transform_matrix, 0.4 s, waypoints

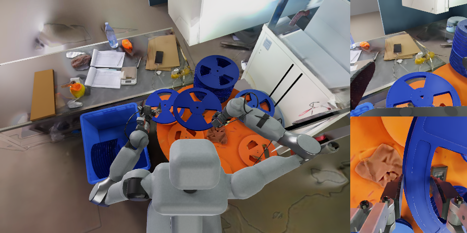R 442 -189 271, 22 20 -95, 69 66 30, 35. L 539 210 370, 95 -15 -26, -15 -99 0, 100. Camera -136 49 1463, 46 1 -89, 1 -100 -1
right matrix: -0.685 0.694 0.221 0.442 0.728 0.656 0.198 -0.189 -0.007 0.297 -0.955 0.271; gripper: 0.035
left matrix: 0.260 -0.151 0.954 0.539 -0.039 -0.989 -0.146 0.210 0.965 0.000 -0.263 0.370; gripper: 0.100

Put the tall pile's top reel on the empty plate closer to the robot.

right matrix: -0.822 0.546 0.160 0.362 0.569 0.788 0.236 -0.162 0.003 0.285 -0.959 0.142; gripper: 0.000
